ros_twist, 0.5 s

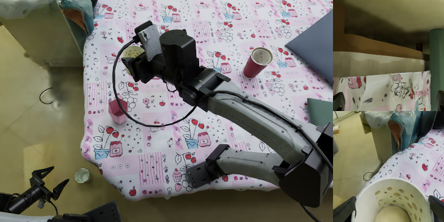R 367 -76 727, 85 39 -36, 41 -91 -5, 70. L 238 350 256, 44 -75 -49, 85 53 -5, 91. Camera 5 19 1161, 35 -23 -91, -39 -92 8

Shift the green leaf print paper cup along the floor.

right_twist: {linear: {x: -0.019, y: -0.103, z: -0.006}, angular: {x: -0.04, y: 0.00, z: -0.36}}
right_gripper: {position: 0.069}
left_twist: {linear: {x: -0.033, y: 0.008, z: -0.112}, angular: {x: 0.08, y: -0.01, z: 0.12}}
left_gripper: {position: 0.092}
